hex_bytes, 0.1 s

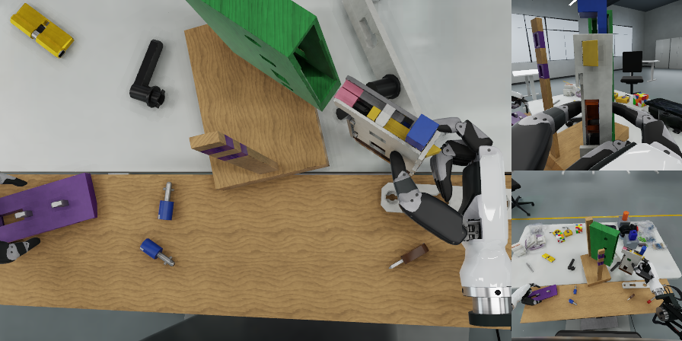R 15 643 81, -80 -19 57, 58 5 82, 26, tips -3 113 204, -4 159 210, -13 120 143, -34 125 144, -52 130 146. L -508 822 19, 54 83 15, -27 0 96, 76, tips 10 87 207, 12 182 215, 20 119 144, 41 125 145, 59 131 146. Camera 859, -21 97 8, 98 21 0

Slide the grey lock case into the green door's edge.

80C81C81F7FA7F67DEFFF800800800800800800800800800800800800800800800800800800800800800377800800800800800800800800800800800800800800800
